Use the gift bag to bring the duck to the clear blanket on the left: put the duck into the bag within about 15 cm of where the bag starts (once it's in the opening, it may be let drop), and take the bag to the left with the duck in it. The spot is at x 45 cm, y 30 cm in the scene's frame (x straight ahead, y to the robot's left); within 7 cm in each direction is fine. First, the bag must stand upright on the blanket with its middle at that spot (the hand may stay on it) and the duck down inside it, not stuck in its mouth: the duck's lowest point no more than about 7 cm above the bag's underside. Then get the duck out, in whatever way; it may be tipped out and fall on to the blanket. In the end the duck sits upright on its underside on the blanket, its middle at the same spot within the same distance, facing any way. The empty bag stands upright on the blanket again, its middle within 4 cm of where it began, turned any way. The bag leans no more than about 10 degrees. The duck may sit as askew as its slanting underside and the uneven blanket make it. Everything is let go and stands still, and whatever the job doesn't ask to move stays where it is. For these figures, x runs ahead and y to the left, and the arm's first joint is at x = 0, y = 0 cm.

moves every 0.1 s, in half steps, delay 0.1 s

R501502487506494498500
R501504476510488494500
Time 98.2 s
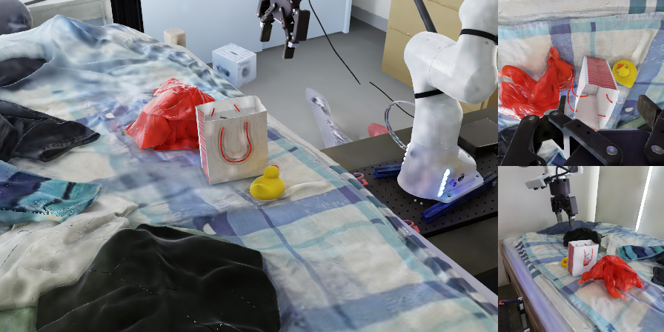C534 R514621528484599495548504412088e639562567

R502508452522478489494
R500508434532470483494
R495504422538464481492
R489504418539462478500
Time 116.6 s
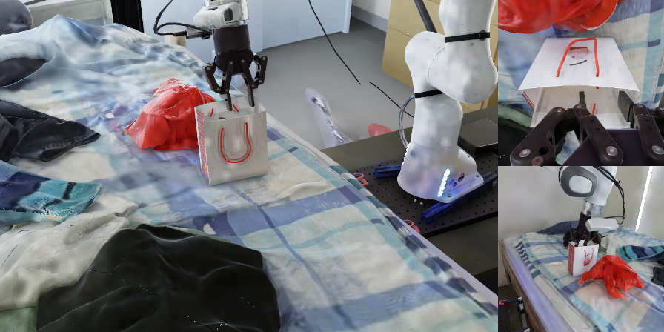C534 R497647519513595470594498533046e604559556

R474426484477510490500
R462450481466514485500
R454476482459516484500
R446494483457514483500
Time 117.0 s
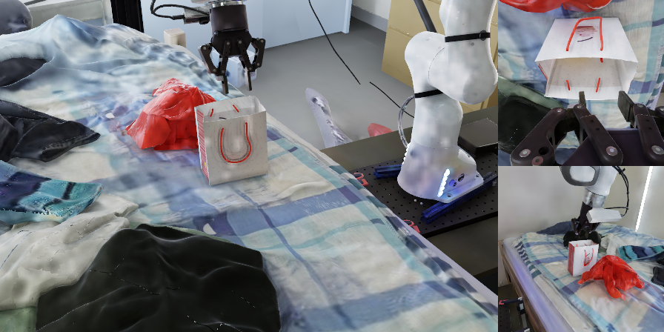C534 R495636515512590458596501529046e604559556

R441500480454512482500
R437500477454510482500
R437496476455510483495
R439496477455508485495
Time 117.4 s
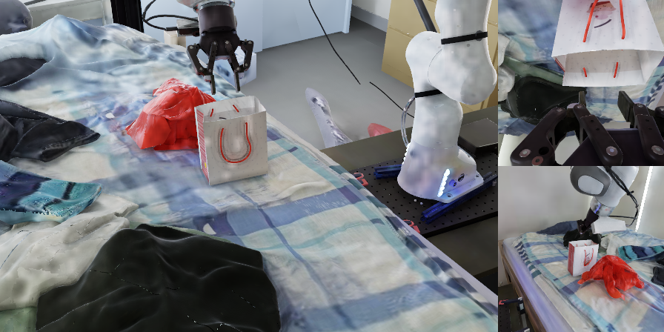C534 R488635511513574434598500519045e596561555

R453496484468504489500
R459496488472502489500
R463496489476502492500
R465494488476502492500
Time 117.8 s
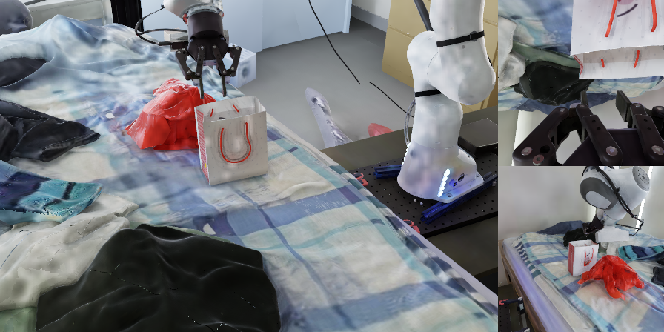C534 R483635509513563423599498515041e589563554

R471496492480500493500
R479504495485498495500
R483510496490496495500
R488514496492496497500
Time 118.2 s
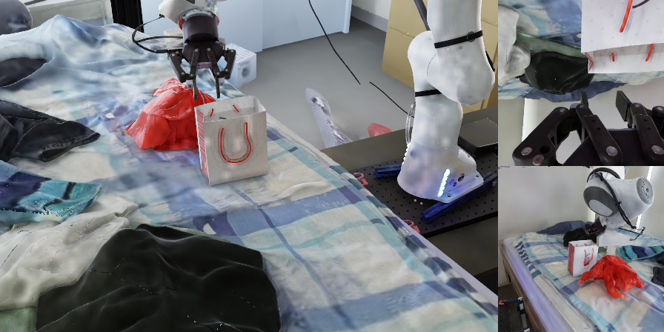C534 R480635507511555417599497512041e586564554

R490514495495496498500
R491510499497496497500
R493506498
R494504500
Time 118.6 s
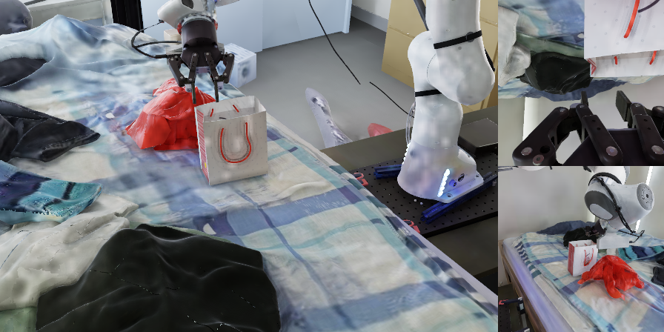C534 R479637506512554417599497512041e585565554

R494502500
R494502500
R494502500
R494502500
R494502500
R492502501
R493500503
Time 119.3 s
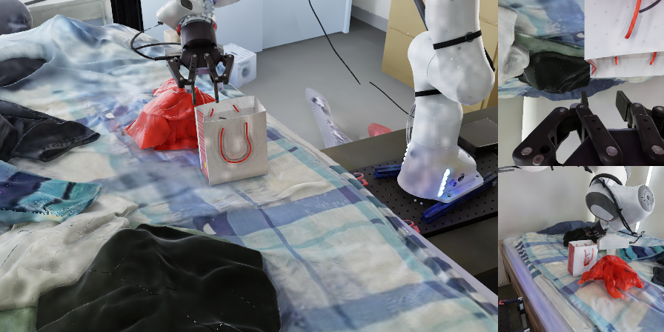C534 R479637506513553416599496513041e584565554

R494500502
hold
hold
R501496502
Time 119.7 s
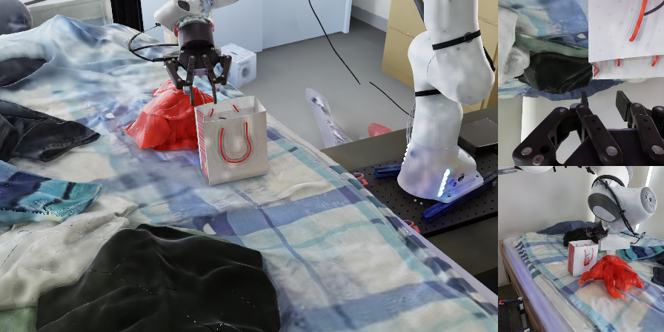C534 R478638506514553416599496514041e582566553

R501496502
R501496502
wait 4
R502512495
R503522490500498500500
R504540483
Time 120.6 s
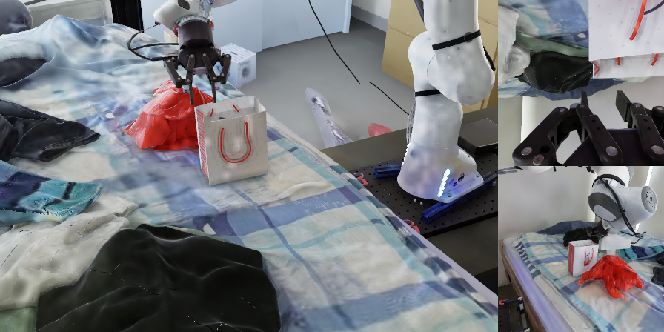C534 R478638506514553416599496514041e582566553

R506554478500496500500
R506554478
R503548481
R501536487
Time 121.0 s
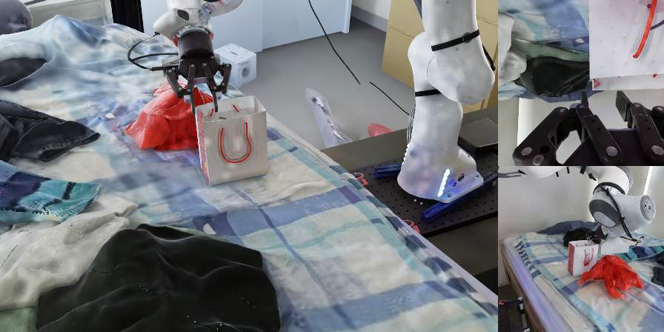C534 R479644505517552416599495516041e579567553

R500526489
R500518489
R501514491
R501512491
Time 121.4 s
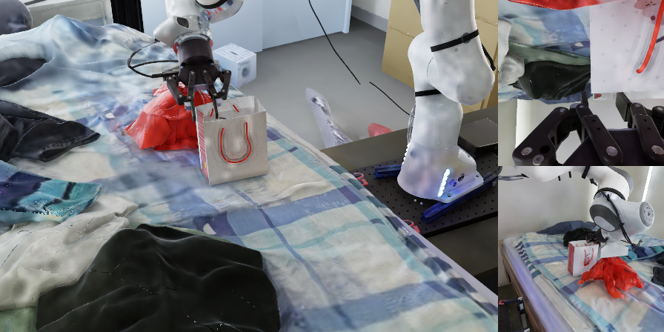C534 R479646505517552416598495517041e578568552

R501510491
R501510491501502502460
R501510491501502502460
R501510491501502502463
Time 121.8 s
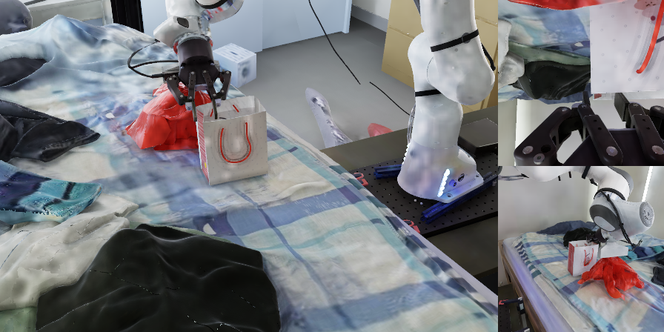C534 R479646505517552416598495517027e578568552

R501510491501502502473
R501510491501502502483
R499510492501502502493
R500510494
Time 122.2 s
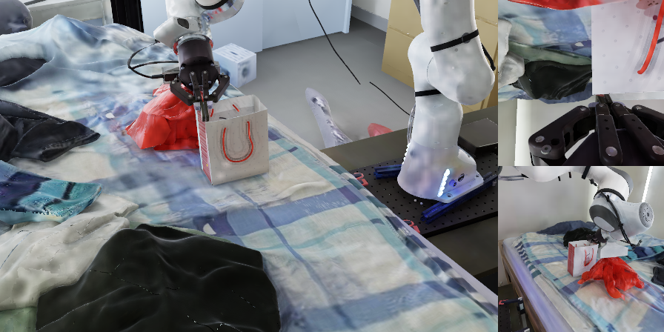C534 R479646504517552416598495517003e578568552

R500508496
R500508496
R502508495
R503508497
R503506497
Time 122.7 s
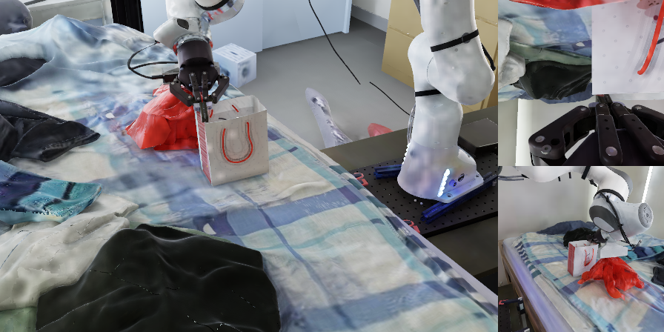C534 R479646504516552416599496516003e578568552

R503506497
R505486491
R507464486
R521438466
R533412448
R549420433502500499498
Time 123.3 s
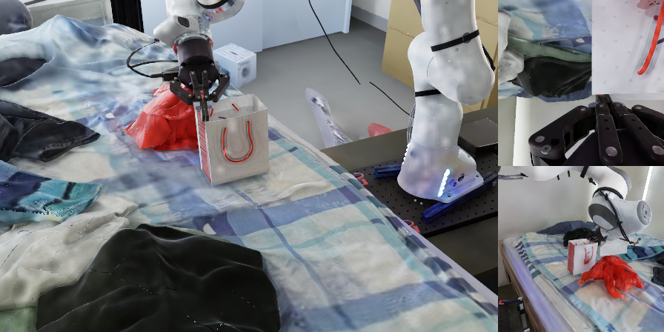C534 R479643501517552416598497518003e580567552

R561440426
R569466425503500497498
R556484450505502496498
R556490452
